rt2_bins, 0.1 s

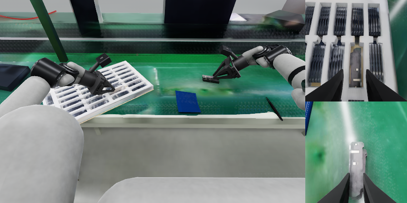R 644 -239 37, 12 69 -71, 98 -19 -2, 18. L 542 231 51, 41 -56 -72, -81 -59 0, 31. Base. Camera 64 59 457, 70 0 -72, 0 -100 1

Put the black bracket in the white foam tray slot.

0 127 134 132 127 127 133 216 129 117 133 125 128 121 164 128 128 128
